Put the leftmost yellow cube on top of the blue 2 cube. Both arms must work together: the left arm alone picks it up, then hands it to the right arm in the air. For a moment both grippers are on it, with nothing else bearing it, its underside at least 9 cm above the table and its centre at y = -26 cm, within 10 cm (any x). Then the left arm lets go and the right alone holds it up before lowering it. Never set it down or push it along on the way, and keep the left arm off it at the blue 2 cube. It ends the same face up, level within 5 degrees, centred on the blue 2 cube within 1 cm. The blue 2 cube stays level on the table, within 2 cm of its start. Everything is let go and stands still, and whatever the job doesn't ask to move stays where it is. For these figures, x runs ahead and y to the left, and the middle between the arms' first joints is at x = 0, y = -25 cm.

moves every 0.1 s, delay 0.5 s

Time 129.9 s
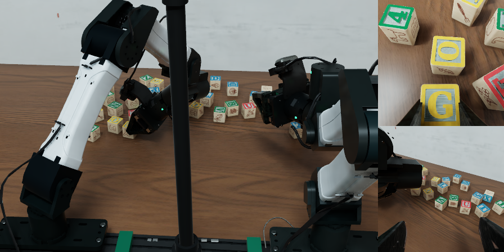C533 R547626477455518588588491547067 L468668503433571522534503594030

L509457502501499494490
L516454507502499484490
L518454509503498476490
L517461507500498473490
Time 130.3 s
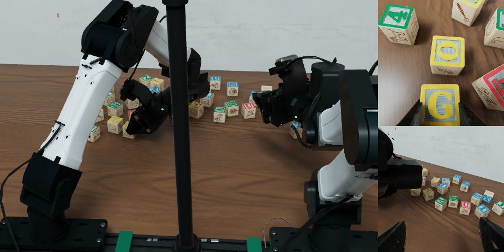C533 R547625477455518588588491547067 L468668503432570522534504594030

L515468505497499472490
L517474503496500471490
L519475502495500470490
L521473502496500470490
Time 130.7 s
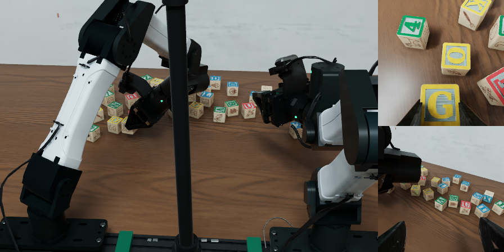C533 R547625477455518588588491547067 L469661501435574517533507594030

L523473503497501469490
L524472502498501469490
L524471502498501469490
L525472502498500469490
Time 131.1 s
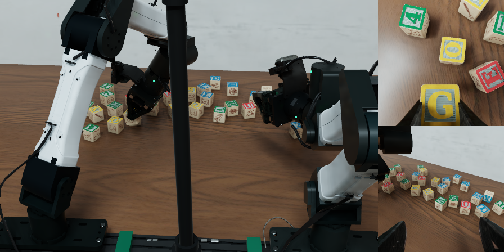C533 R547625477455518588588491547067 L471656501455589510531505595030

L525472502498500469490
R495500503500496500500 L526471502498500468490
R490499507500493501500 L527469502499500468490
R482498510500488501500 L528468502499500468490
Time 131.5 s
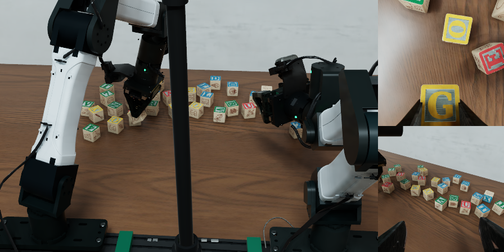C533 R547625477455518588588491547067 L473654500476597502529505595030

R476501511498483502500 L528468501500500468490
R472501509498480502500 L528468501499500468490
R470498508500478502500 L527468499499500468490
R469499506500477502500 L527470496498500468490
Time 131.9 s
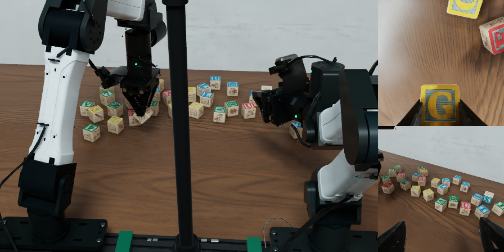C533 R546624477454517587588491547067 L477652498505600493527506596030

R467501504500476502500 L527471494497500468490
R467501502500476501500 L527471492496500468490
R467501501500476501500 L527470494497500468490
R468502500500476501500 L527471493496499468490
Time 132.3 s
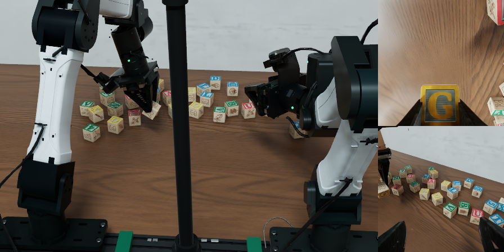C533 R542625483444518581581495558067 L482649498531594488525504597030

R469504499500476502500 L527472493495499468490
R470506498499476502500 L526472492495499468490
R470506497499476502500 L526472493494499468490
R471504496500476502500 L526471492493499468490
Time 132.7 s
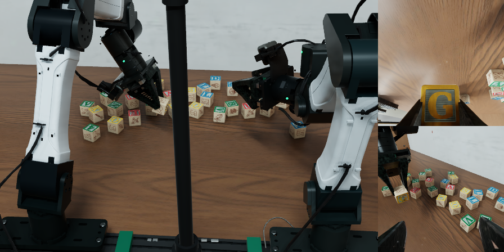C533 R535624487430517569570498571067 L487647497553584485524503597030

R472506494500477502500 L526472492493499469490
R479506492500482501500 L520477494494499476490
R483506491500486501500 L518479493494499481490
R487506492500488501500 L517480494495499486490
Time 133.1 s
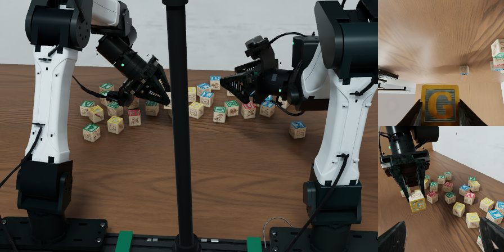C533 R526624491416516551552500585067 L495642495575563482522501597030

R488506493500489501500 L515481493494500489490
R489507493499491500500 L515479492494500490490
R489507493500491500500 L515478492496500491490
R490507493500492500500 L514478492496500491490
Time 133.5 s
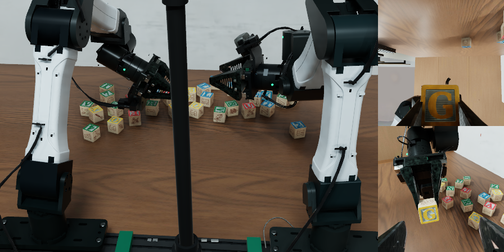C533 R520624493408514537537501593067 L500638494587545481522499598030

R490508494500492500500 L513475491496501491490
R491508494499492500500 L512472492498501491490
R492507494500493501500 L510473493499501492490
R494507493500495501500 L508474494499501493490
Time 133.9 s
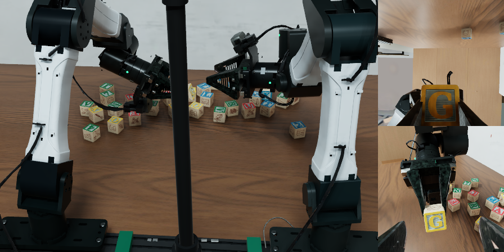C533 R517624492405513529530502596067 L503637494591537482520500598030

R495507493500495500500 L507475494500501494490
R495508492499496500500 L506476495501501494490
R495507493499496500500 L506476495501501494490
R496506494499497500500 L506476495501501494490
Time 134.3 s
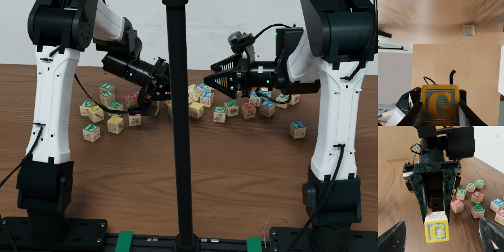C533 R516624493404513525525502597067 L505637493592534481519503598030

R498505496 L505480496501501495490
R499503497 L503488497501500497490
R500503498 L501496499
R500503498
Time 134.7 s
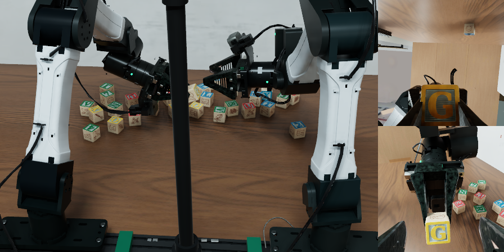C533 R515624492404513523524502597067 L505636493592533481519504598030

R500503499
R500503499
R500502499
R500502499
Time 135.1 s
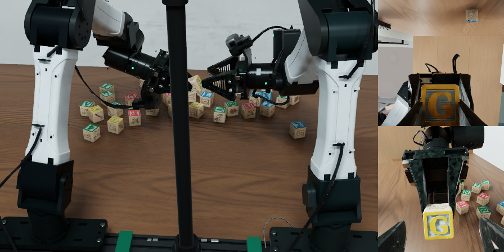C533 R514625491403513521521501598067 L507630492594529481520501598030

R500502499
R500502499
R501502499
R501502499
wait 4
R496503501
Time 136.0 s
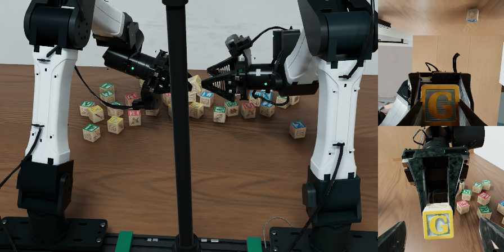C533 R514625491403513521521502598067 L507630492594528481520502598030

R493506501
R491508502
R492508503
R493507504499501500500
R494506504
R494506504
R494504504
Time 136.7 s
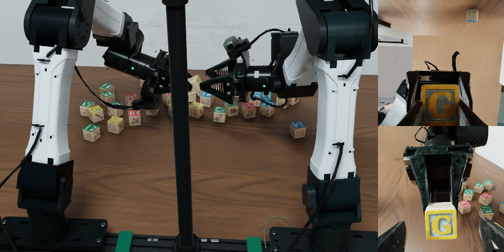C533 R513627490403513519520501598067 L507630492594528481520501598030

R496503504
R498501504
R499500504
R499499504
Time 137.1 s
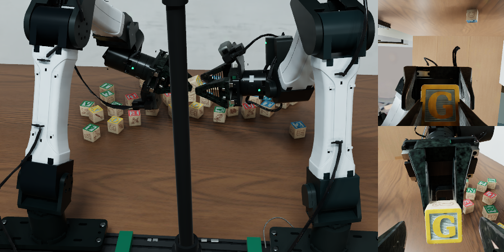C533 R511629490403513518519501598067 L507630492594529481520501598030

R500499503
R500499503
R500500503
R500500502
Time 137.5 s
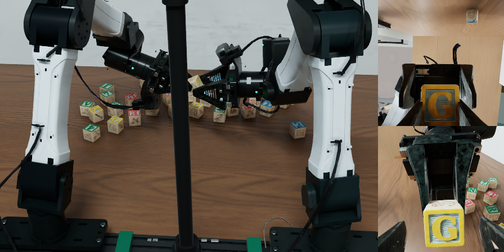C533 R509630491403513518519502598067 L507630492594529481520501598030

hold
hold
hold
R499499500500499500460
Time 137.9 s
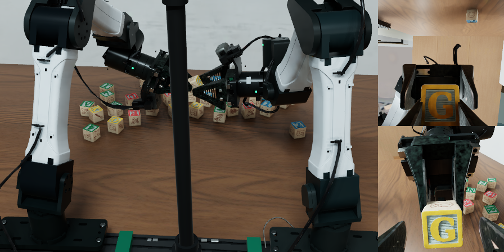C533 R509630491403513519520502598067 L507630492594529481520501598030

R499499500500499500460
R500499501500499500475
R500499501500500500490
R500499502501500500491
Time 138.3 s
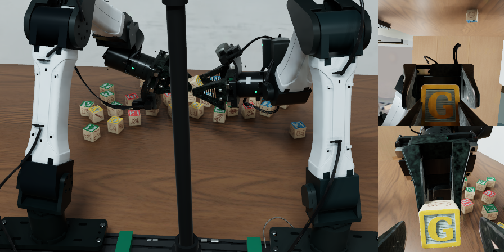C533 R509630491403513520520502598067 L507630492594529481520501598030

R500499502501500500491
hold
hold
R500499502
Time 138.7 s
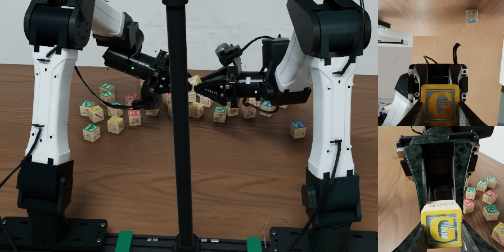C533 R509630491403513519520503598030 L507630492594529481520501598030

hold
hold
R500498501
R500498501
R500498501
R500498501
R500498501
R500498501
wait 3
L500500500500501499527
L500500500500501499527
L501500501501500499517
R501502497 L501500503
R501502497
R500502497
R509501497 L494500501499498501507
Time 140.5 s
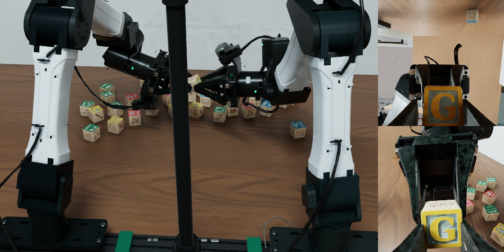C533 R509630492403513520520502598030 L507630491594529481520502598047

R517501497498500500490 L489498502499496501507
R528500496496504496490 L479495504499492501516
R537497496495508493490 L470491506499489501513
R536490496499511490490 L464489509499486501519
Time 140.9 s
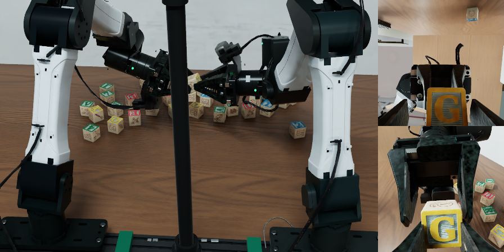C533 R509630492403513520520501598030 L507630492594528481520500598056

R532489499501512487490 L464490509499486501513
R530495501500514485490 L470493506498489501512
R531497506500515484490 L476496504497491501507
R532497509499516483490 L485499502498494501500
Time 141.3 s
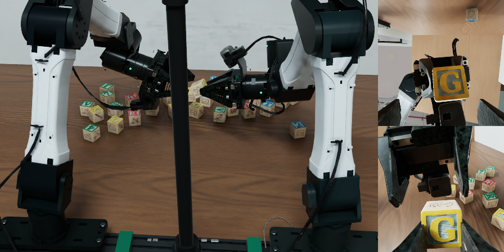C533 R514633491404519521524513596030 L505629491595528483517501599072

R533497510498516483490 L491501501498496501500
R533497510498516483490 L494501501499497501500
R533498510497516483490 L494502501
R533500509496517483490 L494502501
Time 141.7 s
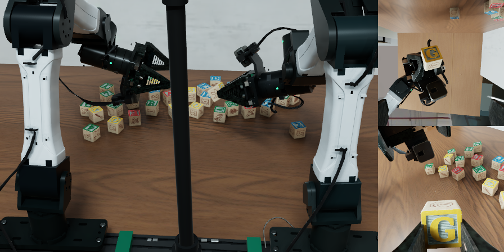C533 R523633488410532528536521591030 L495625494596528495505499600090

R534501509495517483490 L494502502
R534502508494518483490 L496501502
R535503508493518483490 L497501501
R535504507492519483490 L499501500
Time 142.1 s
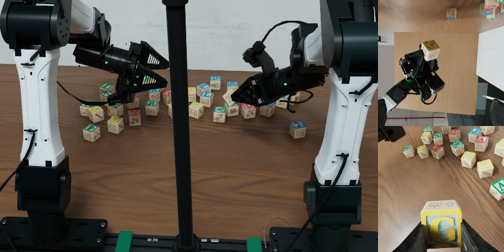C533 R532636488424553537555523580030 L493625494596528498502501600093

R535505507492519483490 L499502500
R535507506492520483490
R534509505492520484490
R533512504491519484490
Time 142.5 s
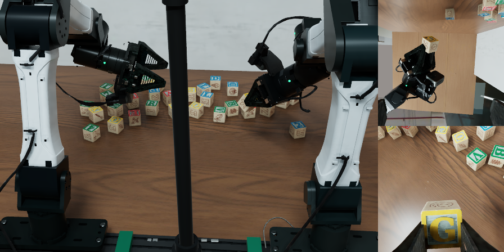C533 R541639488441569541570519569030 L492625494596528500500501600093

R531514504491518485490
R525512504493515488490
R521510504495511492490
R517507504497508495490
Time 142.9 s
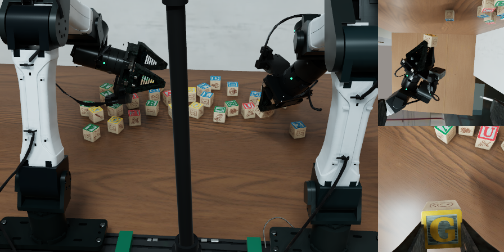C533 R550643488461583540583513554030 L492625494596529500500501600093

R514506503498506496490
R512505502499505497490
R512505502499504498490
R512506502499504498490
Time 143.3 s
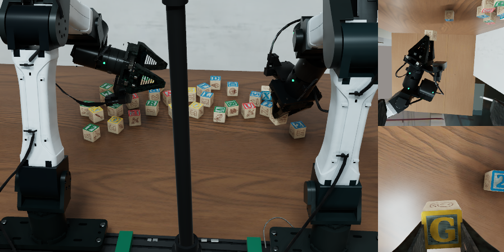C533 R558647488480591536592505539030 L491625494596529500500501600093

R513508502499504498490
R512507502499504498490
R510506501499503499490
R508504501
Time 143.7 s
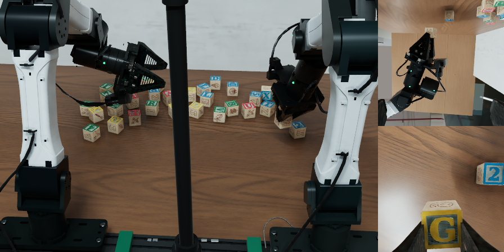C533 R560649488485593535593502536030 L491625494596529500500501600093

R506503501
R506502501
R505502501
R505502501
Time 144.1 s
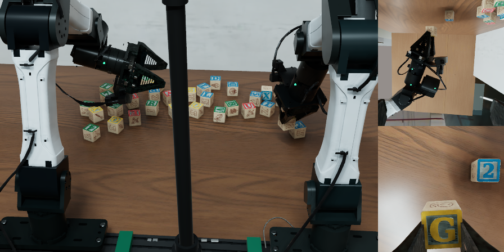C533 R563651488487593534594501534030 L491625494596529500500501600093

R504502501
R503501501
hold
hold
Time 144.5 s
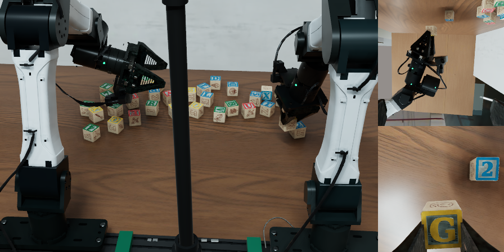C533 R563651488487593533594501534030 L491625494596529500500501600093

hold
hold
R506501510499500499490
R511501520
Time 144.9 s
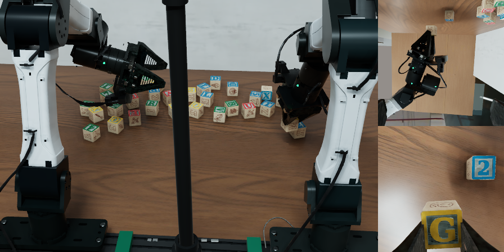C533 R564652488488593533595501532030 L491625494596529500500501600093

R515501529499500498490
R516499530
R515500528499498498490
R513500524
R510500520
R506504513
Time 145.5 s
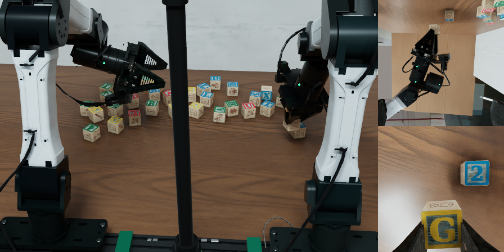C533 R566653491488594532595501531030 L491625494596529500500501600093

R503506508
R500508505
R500506505
R500506503
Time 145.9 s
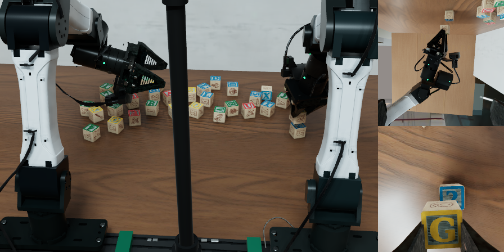C533 R572655501490595531595500530030 L491625494596529500500501600093

R499507501
R499509500
R499510497
R498509495
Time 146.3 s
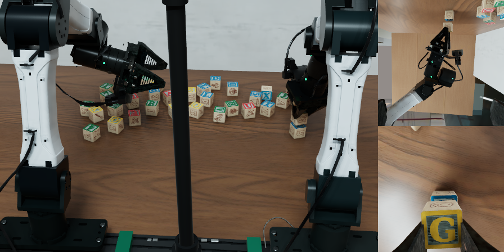C533 R573657503490595531595500531030 L491625494596529500500501600093

R498507494497499500490
R498507494497499500490
R498506494497499500490
R498505494
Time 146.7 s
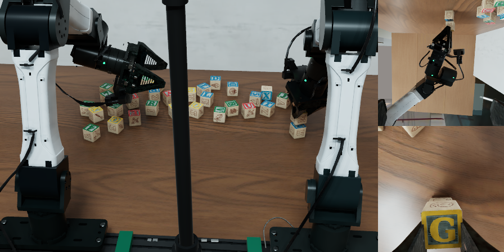C533 R573658505491594533595499531030 L491625494596529500500501600093

R498504494
R498504495
R499504496
R499503496
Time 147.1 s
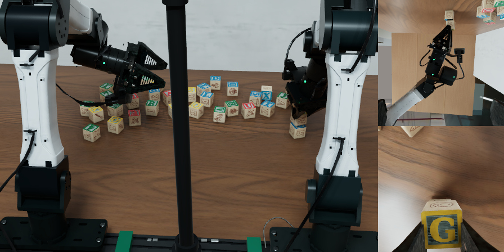C533 R573659505491594533595499531030 L491625494596529500500501600093

R499502497
R499501498
R499501498
R499501498
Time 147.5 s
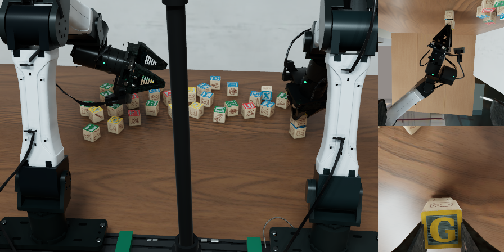C533 R573660505491594532595499531030 L491625494596529500500501600093

R499501498
R499501498
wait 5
R500501499500500500529
R500501499500500500529
R500498502501500500516
R501493508
R501493508
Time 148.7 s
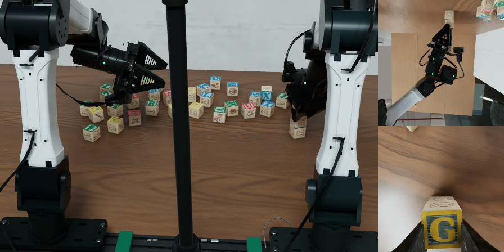C533 R573660504490595531595499532030 L491625494596529500500501600093

R501494508
R503488501503500500505
R504483495503500500505
R507476486503500500510
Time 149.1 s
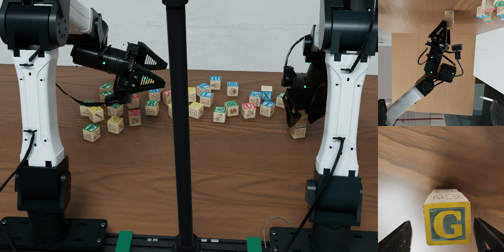C533 R573662502490595528595500532057 L491625494596529500500501600093

R510471478502500500508
R511472473502500500511
R510474472502500501508
R509476471501500501511
R508476471501499501508
R504484481
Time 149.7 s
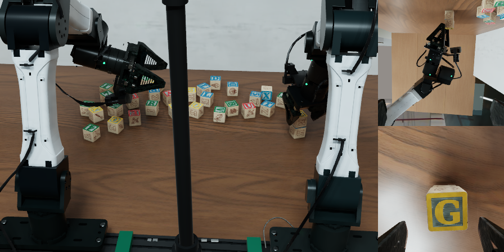C533 R574658500491595529595500532067 L491625494596529500500501600093

R501491489
R499498494
R499500494
R499500494
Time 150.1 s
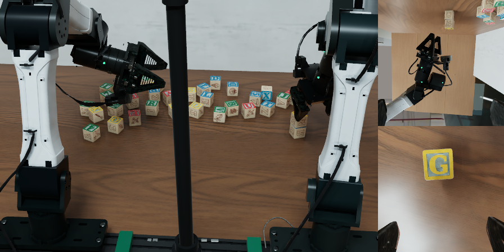C533 R578650491492595529595498531082 L491625494596529500500501600093

R498500494
R498499495
R499498498
hold
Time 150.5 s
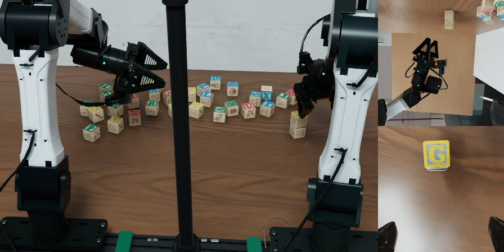C533 R579646489492595531595497532084 L491625494596529500500501600093

hold
hold
hold
hold
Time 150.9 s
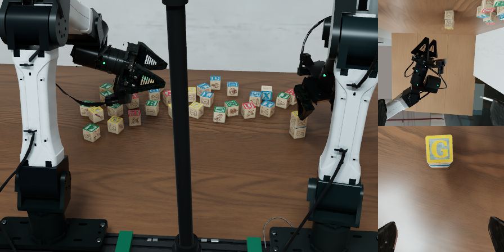C533 R579647488491595530595499532084 L491625494596529500500501600093

hold
hold
hold
hold
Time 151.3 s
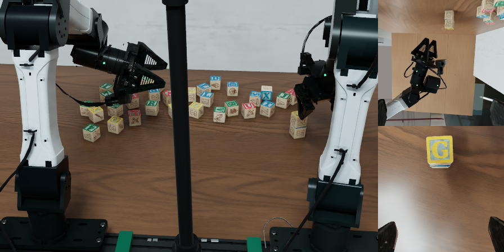C533 R579646488490595531595499532084 L491625494596529500500501600093

hold
hold
hold
hold
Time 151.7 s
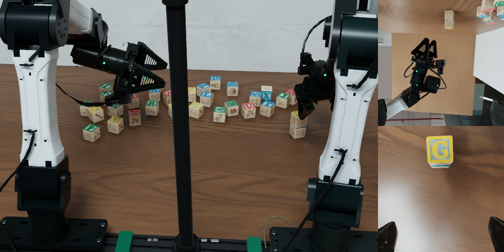C533 R579646488490595531595499532084 L491625494596529500500501600093

hold
hold
hold
hold
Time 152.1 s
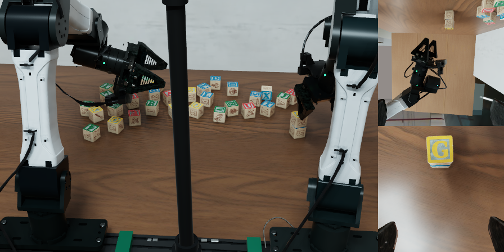C533 R579646488490595531595499532084 L491625494596529500500501600093

done
